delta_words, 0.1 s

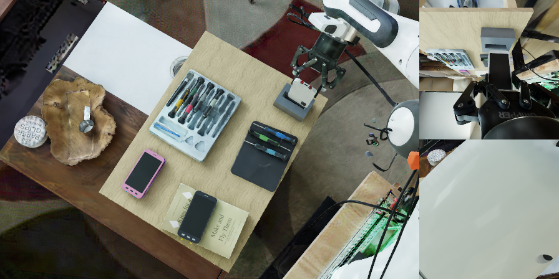R 263 1262 450, -40 65 -64, 84 -1 -54, 67. Camera 1643, 0 97 24, 100 0 0

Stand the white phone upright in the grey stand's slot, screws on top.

R down 5 away 5 tipleft 1 close 41
